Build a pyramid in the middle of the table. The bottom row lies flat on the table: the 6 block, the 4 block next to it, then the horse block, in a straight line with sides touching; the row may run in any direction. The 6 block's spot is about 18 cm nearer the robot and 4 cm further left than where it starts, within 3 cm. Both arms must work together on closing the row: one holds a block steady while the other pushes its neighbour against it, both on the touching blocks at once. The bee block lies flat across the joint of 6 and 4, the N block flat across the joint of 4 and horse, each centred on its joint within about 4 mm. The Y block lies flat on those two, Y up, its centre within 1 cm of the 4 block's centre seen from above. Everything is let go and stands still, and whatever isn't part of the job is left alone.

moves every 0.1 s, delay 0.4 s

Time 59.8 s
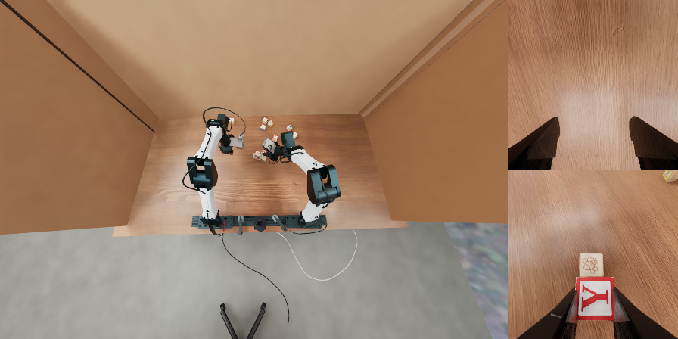C572 R516702347429566525532499595029 L467701350521598498494500400061

hold
hold
hold
R495501502
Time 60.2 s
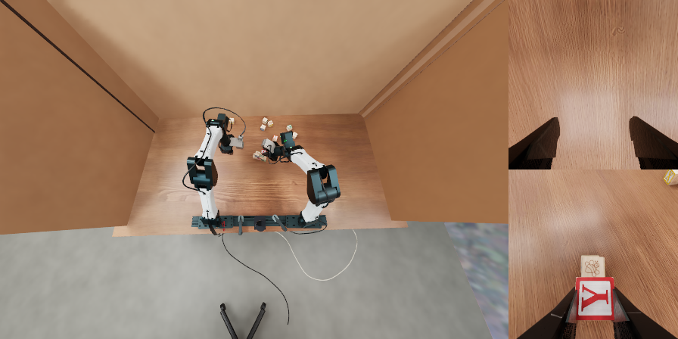C572 R515702347429566524531499595029 L467701350521598498494500400061

R490501504499501500490
R490501505
R491500507
R493500508
R492500509500502499490
R494500508500503499490
R498500507500503498490
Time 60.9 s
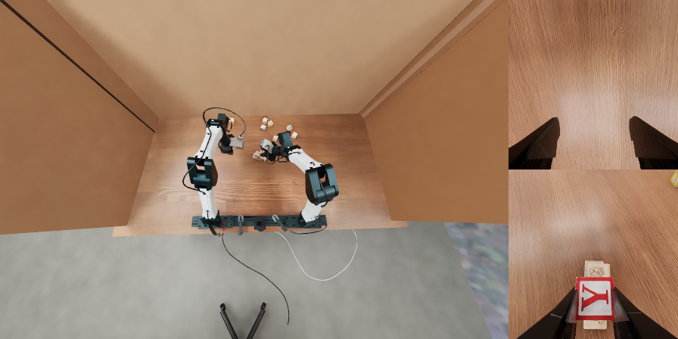C572 R512703347428566522530500596029 L467701350521598498494500400061

R501500506500503498490
R502500506500503498490
R502501505500503498490
R503502504499503498490
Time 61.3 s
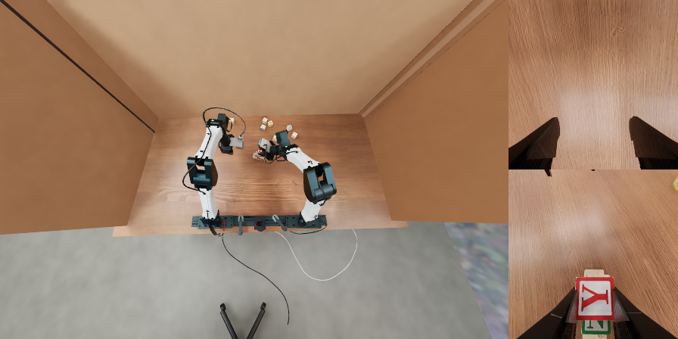C572 R509703348428566521529501596029 L467701350521598498494500400061

R502502503
R502504502
R501506501499501499490
R501508500498501499490
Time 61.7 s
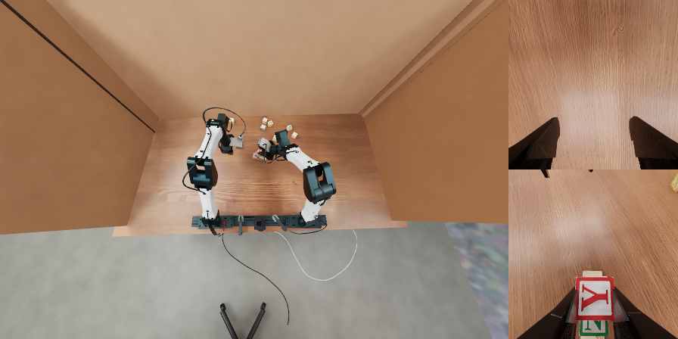C572 R509702349429566522530500595029 L467701350521598498494500400061

R500507500
R500503500
hold
hold
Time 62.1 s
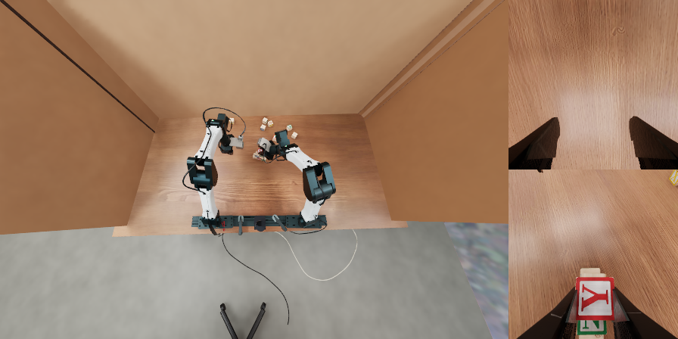C572 R510704349430568523532501595029 L467701350521598498494500400061

hold
R499500500500499501534
R500500500500499501534
R500500500500499501520
R500499500
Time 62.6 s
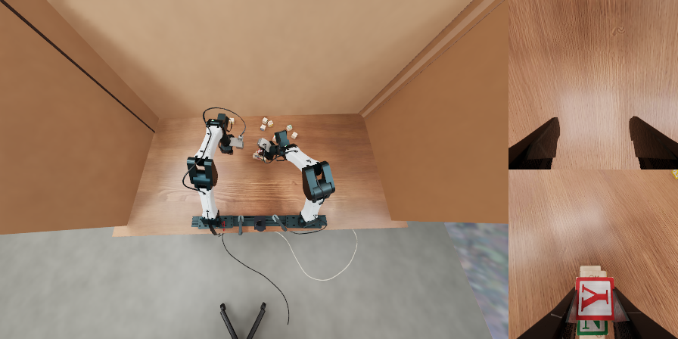C572 R510705349430568522532502595035 L467701350521598498494500400061

hold
hold
R504480500504500503500
R509461501508500504500
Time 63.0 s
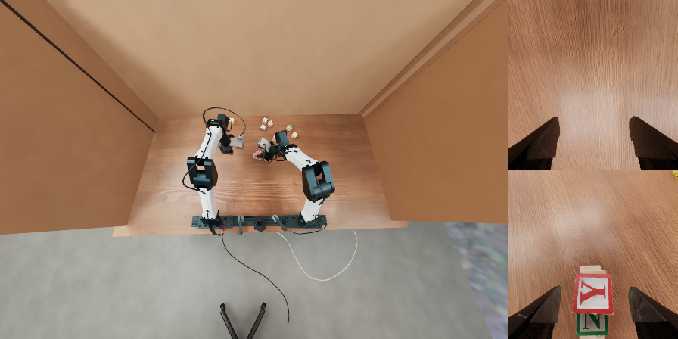C572 R510705349430568522532502595061 L467701350521598498494500400061

R520453494508506503500
R532450488508514502500
R532468482502516500500
R526489484497515499500
R522503487495513498500
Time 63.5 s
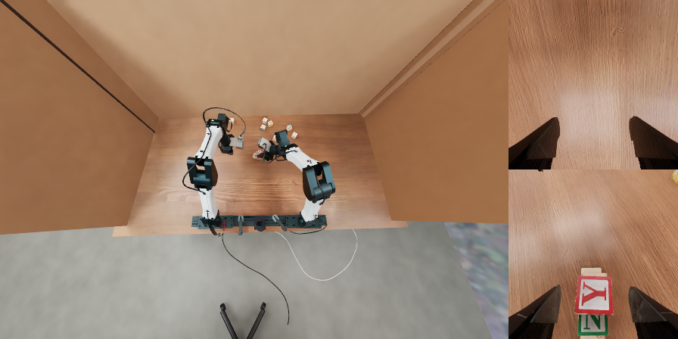C572 R511699349429566525532499595061 L467701350521598498494500400061

R520506489495512498500
R518501491497511498500
R515497494499509498500
R514499494498508498500
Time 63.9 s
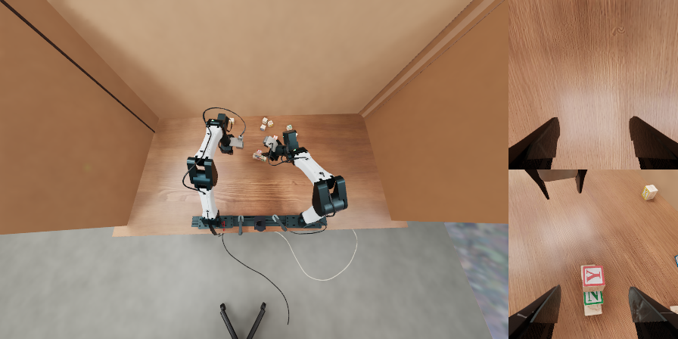C572 R518692344431565534544499590061 L467701350521598498494500400061

R514502493498508498500
R515504491497508498500
R515503492497507498500
R513500495499506498500
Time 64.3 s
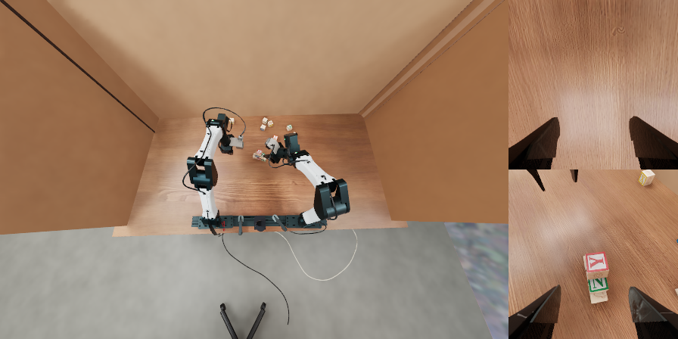C572 R520692342434566536549501587061 L467701350521598498494500400061

R511500495499505498500
R510501494499504498500
R510501494499504498500
R509501494500504498500
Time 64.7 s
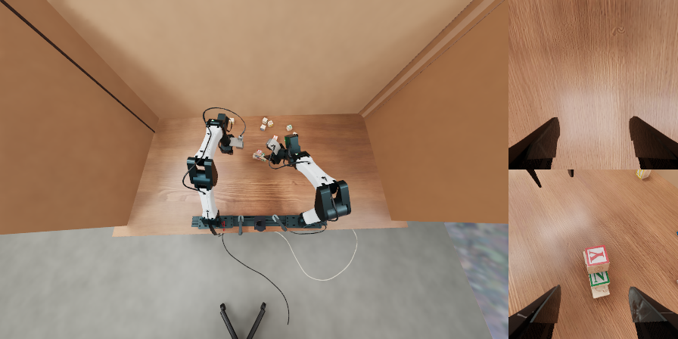C572 R521693342435567537551503586061 L467701350521598498494500400061

R507499497500503499500
R505500499
R503501500
R501501499
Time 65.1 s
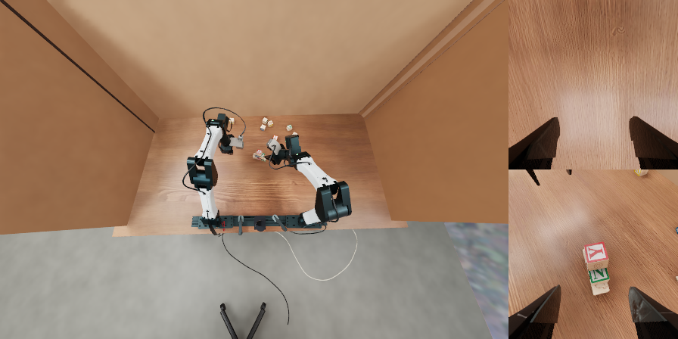C572 R522693341436568537553503585061 L467701350521598498494500400061

hold
hold
hold
hold
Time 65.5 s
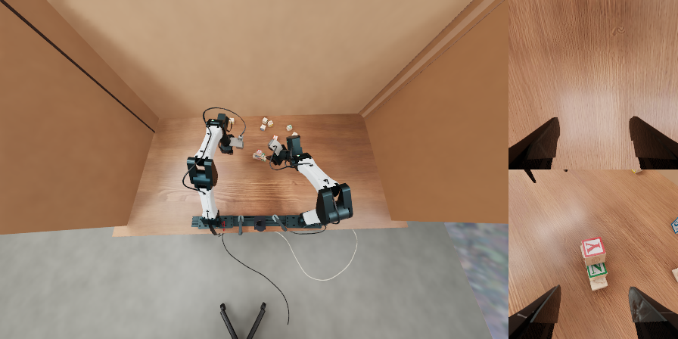C572 R524693340438568538555503584061 L467701350521598498494500400061

hold
hold
hold
hold
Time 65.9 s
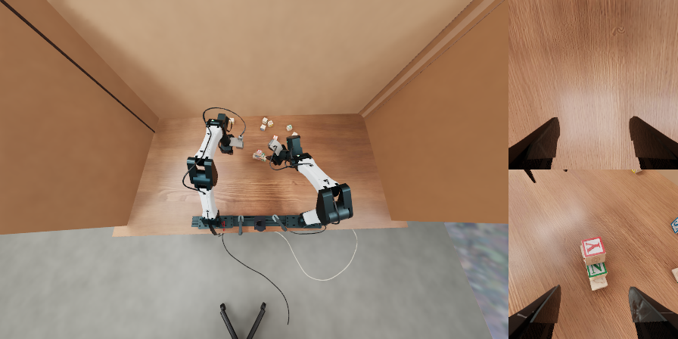C572 R524693340438568539555503584061 L467701350521598498494500400061

hold
hold
hold
hold
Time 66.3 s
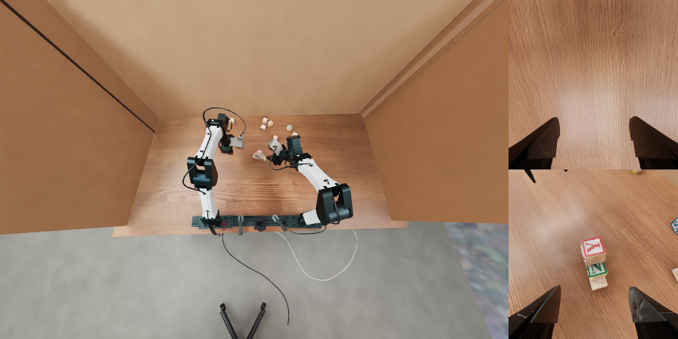C572 R524693340438568539555503584061 L467701350521598498494500400061

hold
hold
hold
hold
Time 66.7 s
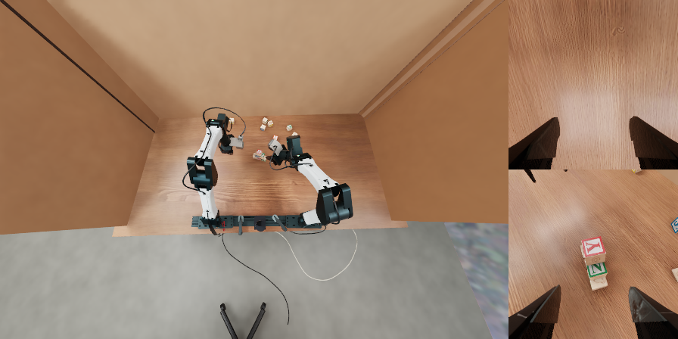C572 R524693340438568539555503584061 L467701350521598498494500400061

done
